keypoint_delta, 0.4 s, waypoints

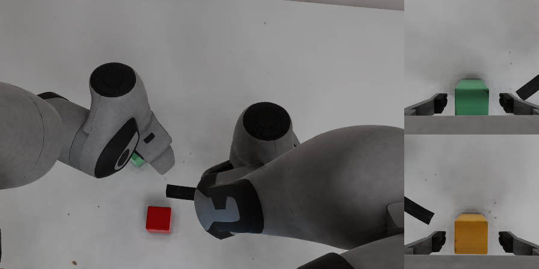R 94 845 250, 0 100 -1, 92 0 40, 78. L -137 848 322, 0 100 0, 71 0 -71, 78. Camera 898, 0 93 38, 100 0 0

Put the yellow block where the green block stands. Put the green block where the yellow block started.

R499522500536501518465500487 L501523502471500527528500471
